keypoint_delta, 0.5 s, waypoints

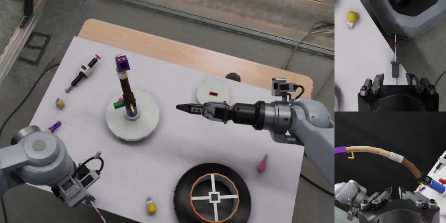R 32 752 329, -99 3 13, 9 86 51, 16. L -221 912 166, 2 100 -2, -76 0 -65, 50. Camera 983, 0 92 39, 100 0 0

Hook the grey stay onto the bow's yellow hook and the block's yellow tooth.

R500500500500497498501504502 L506505492495499507489501500
